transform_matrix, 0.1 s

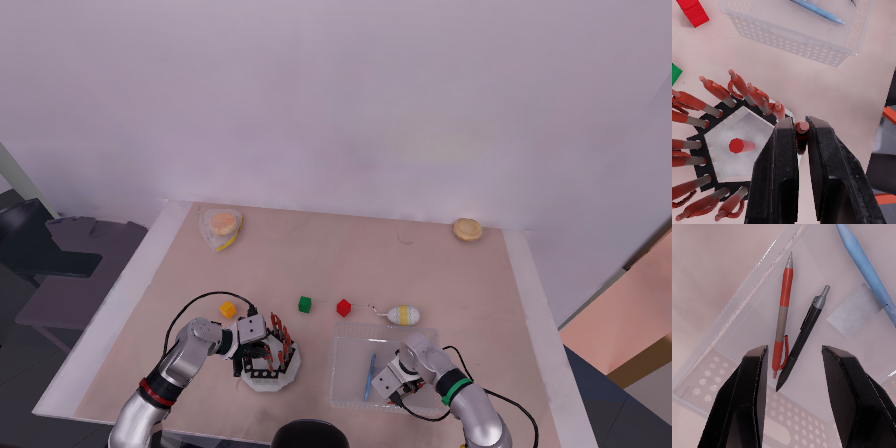R 273 -178 106, -5 4 -100, 78 63 -1, 31. L 285 139 213, 20 -64 -74, -95 -32 2, 7. Camera -46 -31 991, 68 3 -73, 6 -100 1
right matrix: -0.627 0.777 -0.048 0.273 0.776 0.629 0.039 -0.178 0.060 -0.013 -0.998 0.106; gripper: 0.031
left matrix: 0.250 -0.947 0.200 0.285 -0.700 -0.319 -0.639 0.139 0.669 0.019 -0.743 0.213; gripper: 0.007

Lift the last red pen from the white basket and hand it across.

right matrix: -0.568 0.819 -0.080 0.276 0.817 0.573 0.066 -0.186 0.100 -0.027 -0.995 0.096; gripper: 0.032
left matrix: 0.254 -0.944 0.210 0.286 -0.690 -0.329 -0.645 0.141 0.678 0.019 -0.735 0.214; gripper: 0.000
